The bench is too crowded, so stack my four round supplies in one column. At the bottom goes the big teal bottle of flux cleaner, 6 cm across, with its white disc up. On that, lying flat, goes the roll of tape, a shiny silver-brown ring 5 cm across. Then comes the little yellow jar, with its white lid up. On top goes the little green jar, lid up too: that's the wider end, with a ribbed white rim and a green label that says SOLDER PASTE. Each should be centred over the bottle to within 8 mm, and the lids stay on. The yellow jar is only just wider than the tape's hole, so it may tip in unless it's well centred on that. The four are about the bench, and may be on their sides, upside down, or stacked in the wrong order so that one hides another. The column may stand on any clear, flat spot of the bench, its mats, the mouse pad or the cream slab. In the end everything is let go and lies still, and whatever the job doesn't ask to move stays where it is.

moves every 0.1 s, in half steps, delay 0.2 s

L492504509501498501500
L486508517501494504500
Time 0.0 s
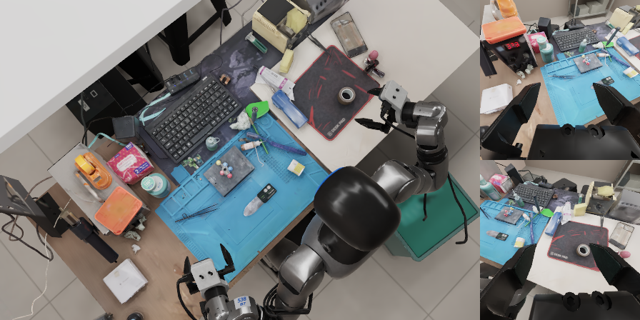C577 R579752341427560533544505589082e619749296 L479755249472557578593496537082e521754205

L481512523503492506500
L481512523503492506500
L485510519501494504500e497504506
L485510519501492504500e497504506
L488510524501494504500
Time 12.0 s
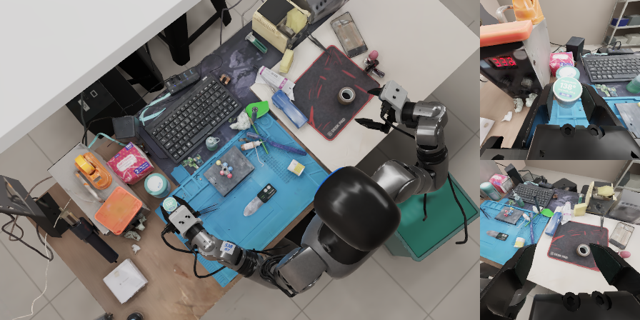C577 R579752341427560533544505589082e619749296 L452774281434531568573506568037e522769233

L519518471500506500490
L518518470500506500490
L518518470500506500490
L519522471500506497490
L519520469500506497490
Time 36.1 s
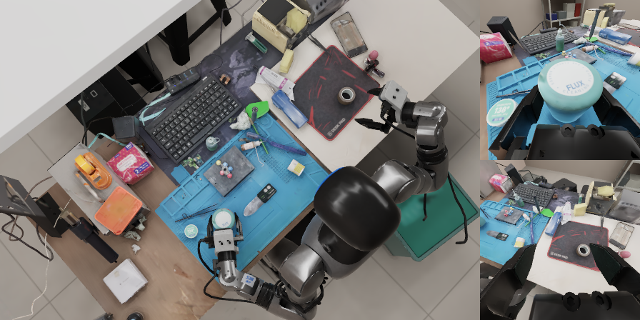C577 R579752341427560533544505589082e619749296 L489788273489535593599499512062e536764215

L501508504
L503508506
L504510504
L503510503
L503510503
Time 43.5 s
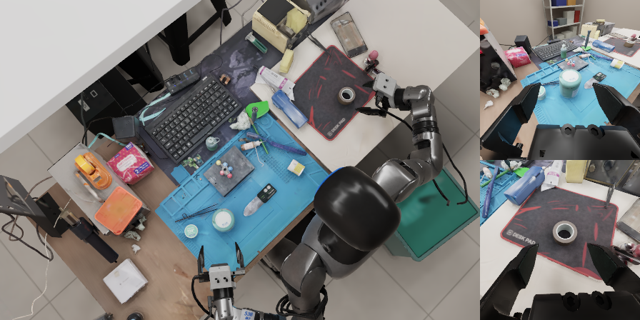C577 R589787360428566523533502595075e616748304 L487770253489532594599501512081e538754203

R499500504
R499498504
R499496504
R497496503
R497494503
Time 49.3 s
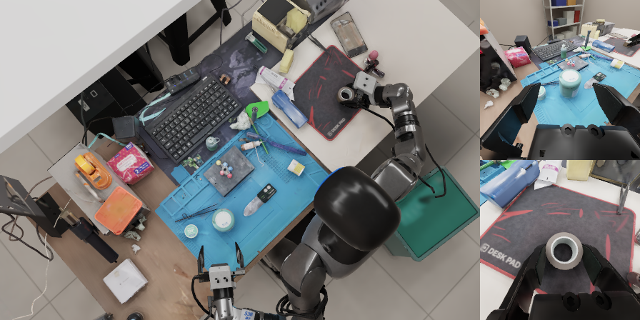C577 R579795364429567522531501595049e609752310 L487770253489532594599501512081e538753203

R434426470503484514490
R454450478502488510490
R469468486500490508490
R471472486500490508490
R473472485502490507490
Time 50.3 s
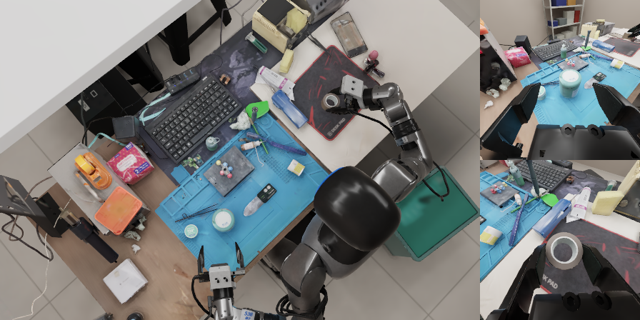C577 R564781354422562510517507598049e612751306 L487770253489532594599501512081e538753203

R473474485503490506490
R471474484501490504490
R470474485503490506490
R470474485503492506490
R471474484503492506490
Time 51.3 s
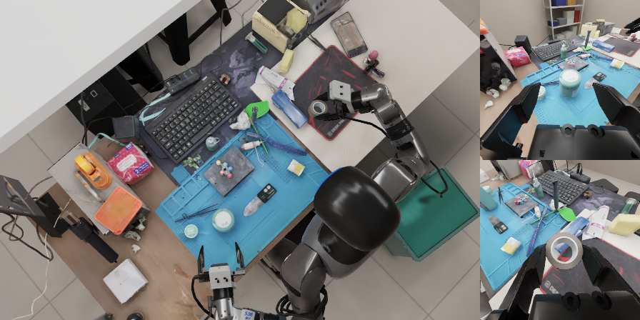C577 R553775346418558498504510599049e610752308 L487770253489532594599501512081e538753203

R471480481501490504490
R471480481501492504490
R471480481501490504490
R476482482501492504490
R477484481501492504490
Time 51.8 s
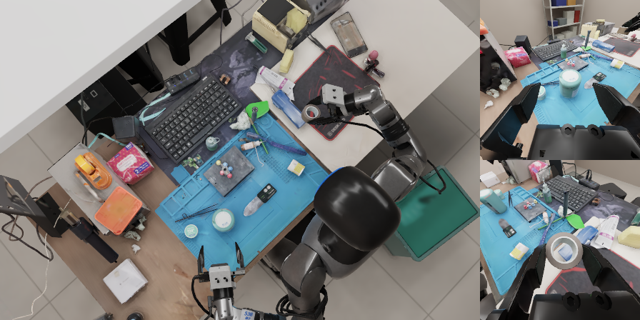C577 R547773342418557492498511599049e609752309 L487770253489532594599501512081e538753203

R476484479503492506490
R471484478503490506490
R471484478501490504490
R473484476501490504490
R473484476500492503490
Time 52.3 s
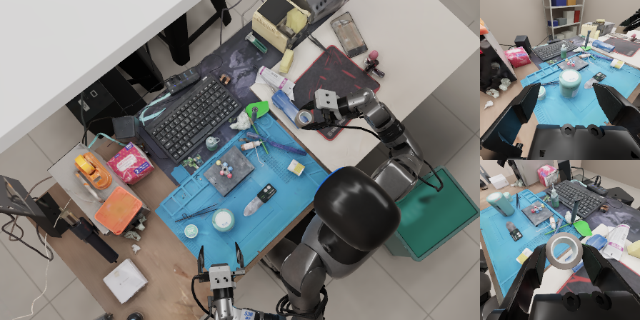C577 R543771338418555488492511599049e607753309 L487770253489532594599501512081e538753203

R473486476501490504490
R476486479501492504490
R477488478501492504490
R476486476501492504490
R474488475501490504490
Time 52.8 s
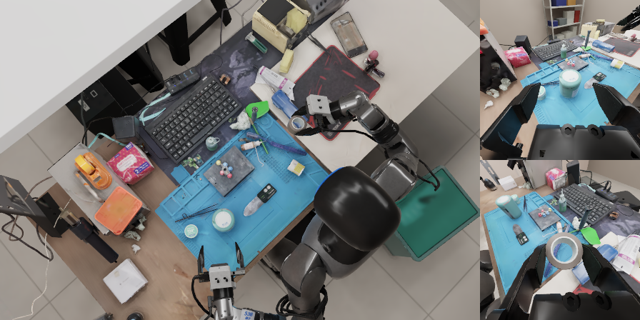C577 R537770332418554482486511598049e604754311 L487770253489532594599501512081e538753203

R473488474500490503490
R474488472500490503490
R474488472500490503490
R475490474501490504490
R477490478501492504490
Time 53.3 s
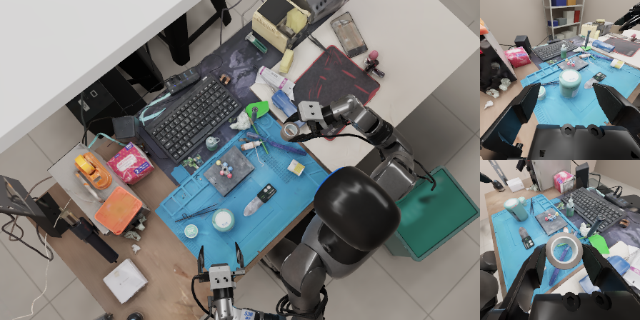C577 R532768327419554476479512597049e601755312 L487770253489532594599501512081e538753203

R478490476503492503490
R477490475503492503490
R475492474503490503490
R475492474503492503490
R475492474503492503490
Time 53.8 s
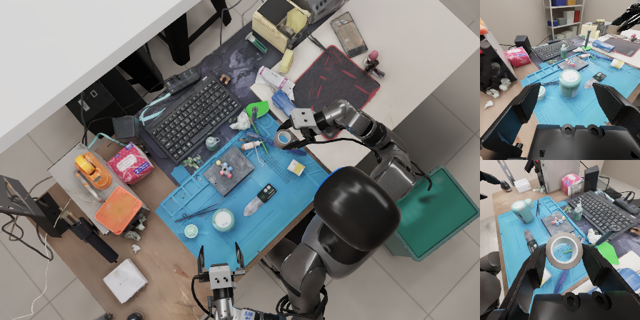C577 R527768321420553471474512596049e598756313 L487770253489532594599501512081e538753203

R475492474503492503490
R477492475503492503490
R478494476503492503490
R478494476503492503490
R477494478504492501490
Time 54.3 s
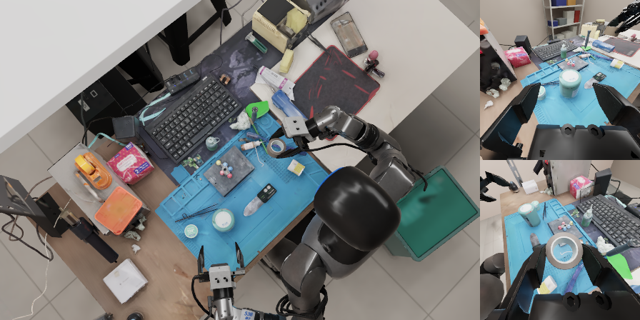C577 R522767315422552466468512594049e594757314 L487770253489532594599501512081e538753203

R477494475504492501490
R477496475504492501490
R478496474503492503490
R477494475503492503490
R475494474503492503490
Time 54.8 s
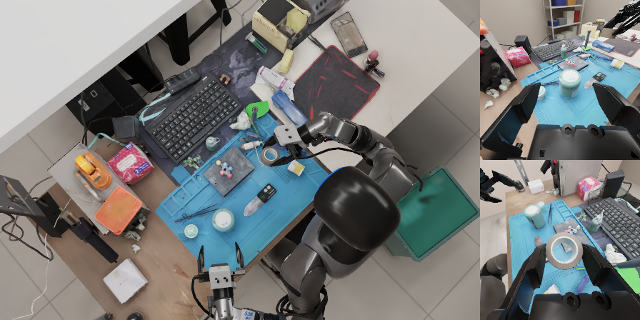C577 R518768309424553462462512592049e589757314 L487770253489532594599501512081e538753203

R477494478504492501490
R480498478504494501490
R480498478504494501490
R477498475503494503490
R477498475503492503490
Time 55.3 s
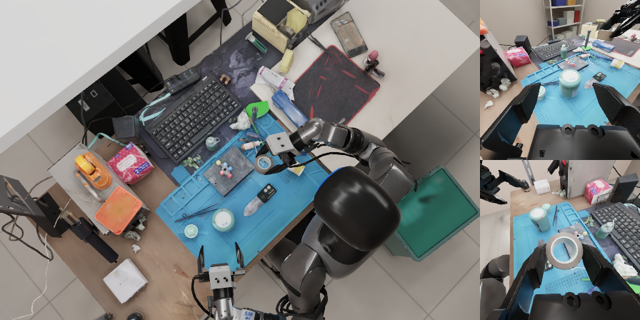C577 R514768303427553458457512589049e584758314 L487770253489532594599501512081e538753203

R477498475504492501490
R477498475504492501490
R477496475504492501490
R480498478503494503490
R478498476504494501490
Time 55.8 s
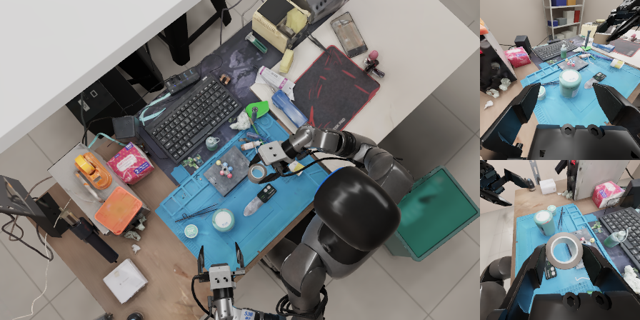C577 R510768297429554454452511587049e579758314 L487770253489532594599501512081e538753203

R477498475503492503490
R477496475504492501490
R477498475504492501490
R475496474506492503490
R477498475504492501490
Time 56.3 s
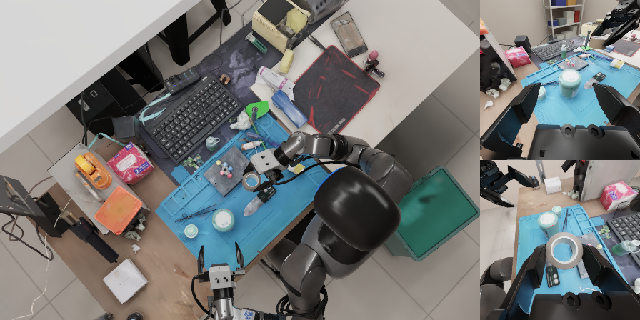C577 R506769292433555451447511584049e575758313 L487770253489532594599501512081e538753203

R475498474503490503490
R478496476503492503490
R477496475504492504490
R475494474507490504490
R475496474507488504490
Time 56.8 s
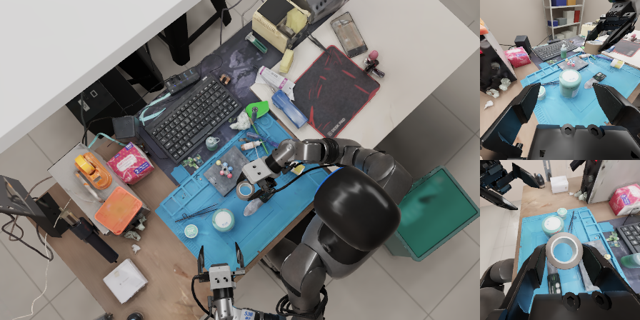C577 R502771286436557448442510581049e569758312 L487770253489532594599501512081e538753203

R475498474506488503490
R475498474506488503490
R474496472506488503490
R474496472506488503490
R480494478504492504490
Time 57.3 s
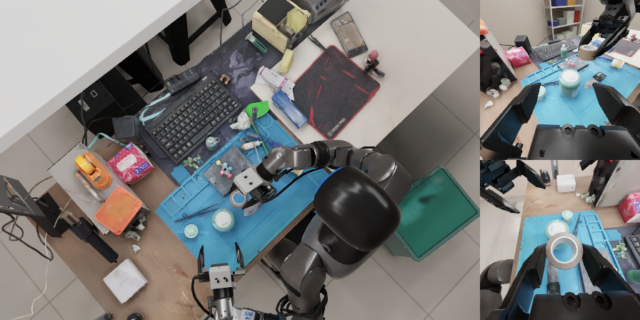C577 R498772281441559445436508577049e564756311 L487770253489532594599501512081e538753203

R481494479504490504490
R480496478506488503490
R478494476507486504490
R481496476506488503490
R483496481506488503490
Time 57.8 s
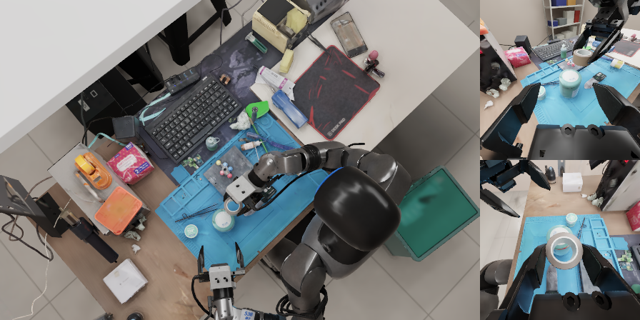C577 R494773276446562443431506572049e559754310 L487770253489532594599501512081e538753203

R483494481504488504490
R483494483504490504490
R484492482504490504490
R486490486504492504490
R487492488503494506490
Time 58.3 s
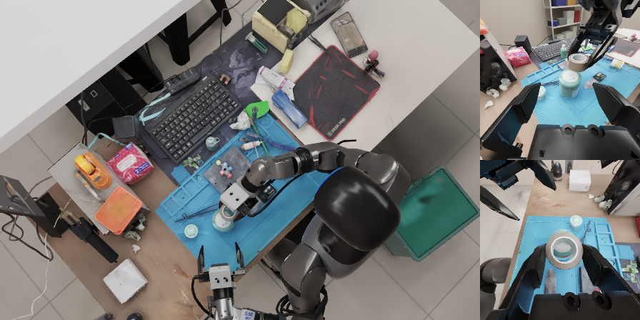C577 R492774272451564441426505567049e555752308 L487770253489532594599501512081e538753203

R488494489503496506490
R488492489503496506490
R487492490503496506490
R487492490500496506490
R487492490500496506490
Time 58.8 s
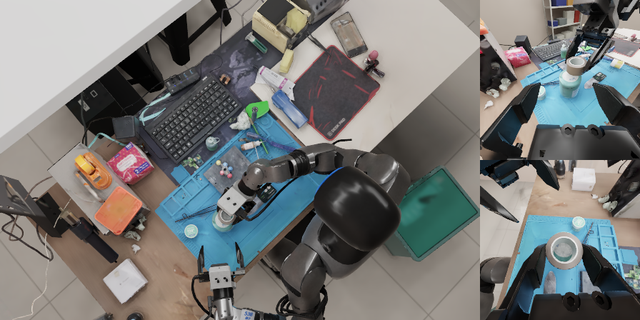C577 R491776270453565441424505565049e553751307 L487770253489532594599501512081e538753203

R489490492502498507490
R489490492503498506490
R489490492503496506490
R487492490501496504490
R487492490500496506490
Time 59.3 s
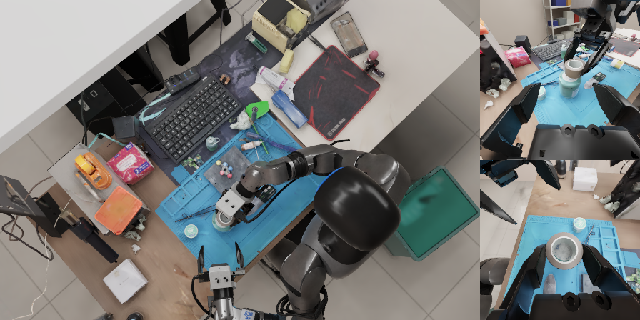C577 R490777269454566441424504564049e552751306 L487770253489532594599501512081e538753203

R488490489502498507490
R489490492502498507490
R490490490502496507490
R489490492500496506490
R490488493500498506490
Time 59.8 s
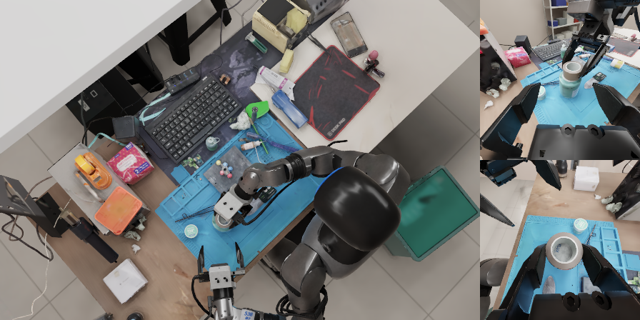C577 R489778268454566441423504564049e551751305 L487770253489532594599501512081e538753203

R491486495
R493486496502498507490
R493486496500498506490
R493486496500498506490
R493488496
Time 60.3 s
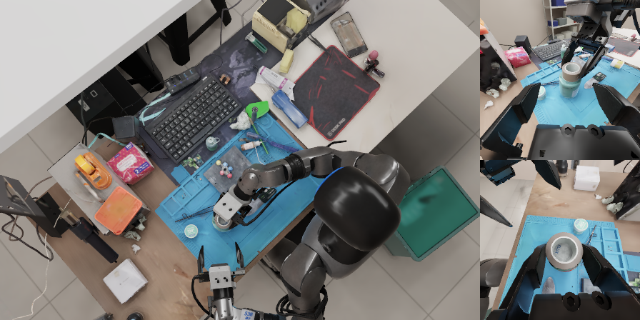C577 R489778267454566440423504563049e551751305 L487770253489532594599501512081e538753203

R494490497
R496494499
hold
hold
hold
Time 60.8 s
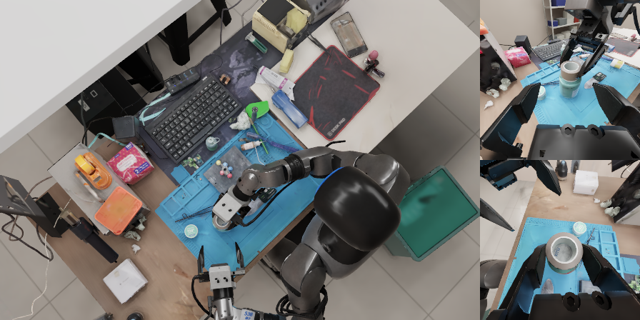C577 R488777267453565440422502563049e551750305 L487770253489532594599501512081e538753203

hold
R501504501
R501504504
R503506506
R504510507
R504508507
R504506504
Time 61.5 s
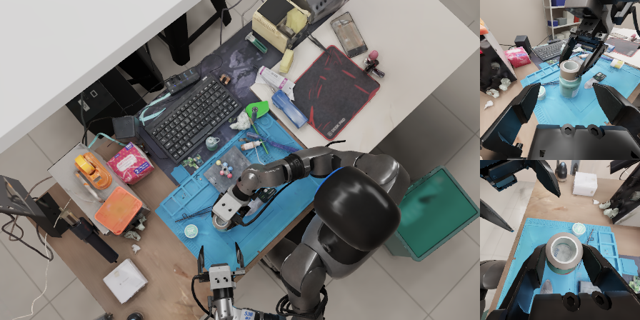C577 R488776267453565440422501563049e551750305 L487770253489532594599501512081e538753203

R503506503
R503506503
R503506503
R504504501
R503504500
hold
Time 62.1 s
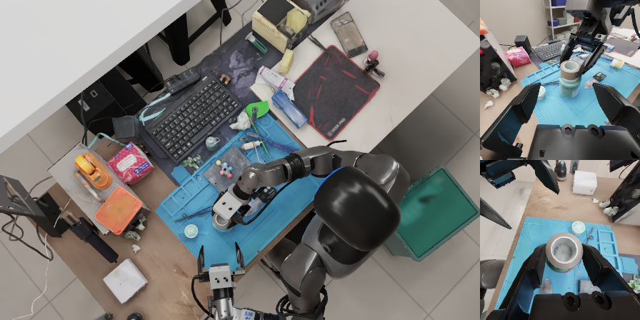C577 R488777268453565440422501563049e551750305 L487770253489532594599501512081e538753203

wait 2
R500502500
hold
R500504500
R500504500
R500504500500500500527
R499502501500500500527
R499502501500500500523
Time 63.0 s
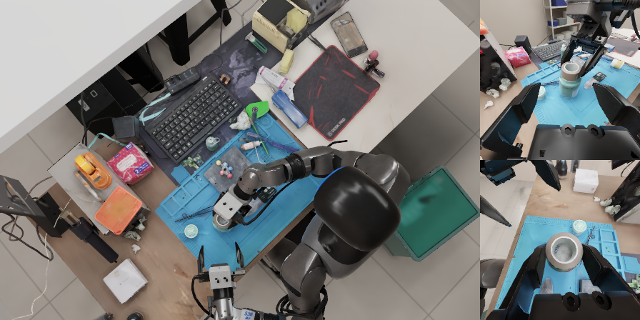C577 R488778268453565440422502563050e552751305 L487770253489532594599501512081e538753203

R499502501500500500505
hold
hold
hold
hold
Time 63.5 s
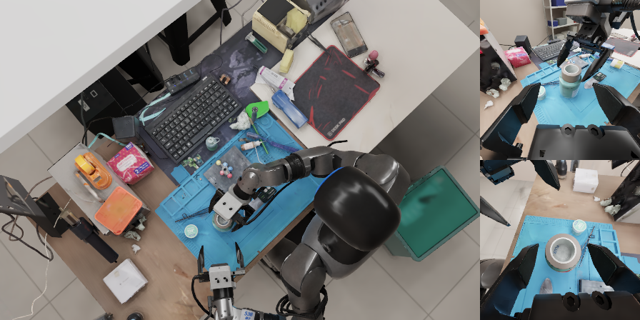C577 R488778268453565440422502563074e552751305 L487770253489532594599501512081e538753203

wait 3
R512482514503498500500
R522464526
R532450536507480501500
R533450538509466503500
R530464532509464503500
R526476519504468501500
